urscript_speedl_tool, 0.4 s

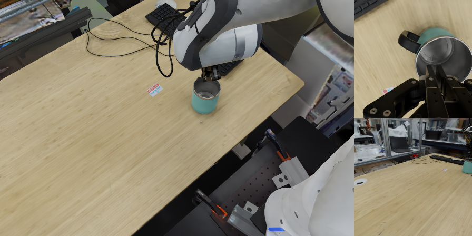R 92 698 504, -2 100 2, 31 3 -95, 8. Camera 842, 0 89 46, 100 0 0

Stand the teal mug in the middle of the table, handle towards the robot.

speedl(in_tool([-0.021, -0.057, 0.020, 0.00, 0.00, -0.69]), a=5)
rq_move(157)
